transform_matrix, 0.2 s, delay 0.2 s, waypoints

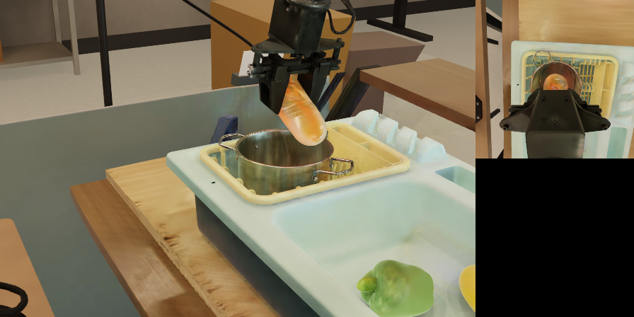R 323 135 124, -9 17 -98, 99 9 -7, 31. Camera 15 -396 329, 39 83 -40, 90 -43 0
matrix: -0.078 0.993 -0.086 0.323 0.981 0.092 0.172 0.135 0.179 -0.071 -0.981 0.124; gripper: 0.031

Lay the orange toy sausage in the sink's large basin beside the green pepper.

matrix: 0.217 0.971 -0.101 0.336 0.966 -0.199 0.165 0.099 0.140 -0.133 -0.981 0.126; gripper: 0.025
